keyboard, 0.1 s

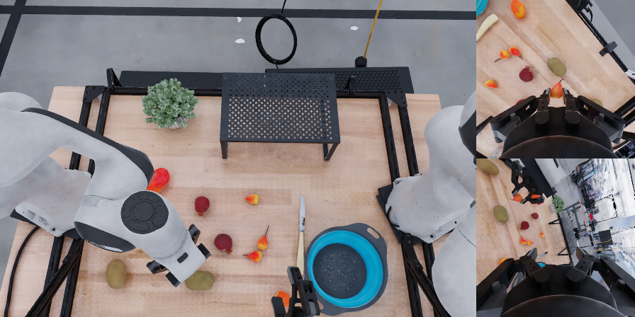R 79 747 59, -15 50 85, 27 -81 52, 85. L -144 902 138, 2 100 -5, -73 -2 -69, 27. Camera 1027, -1 92 39, 100 1 0

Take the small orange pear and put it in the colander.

R> a2 f2 s2 i1 q1 l1 L> d10 r10 k2 e1 l1 x27
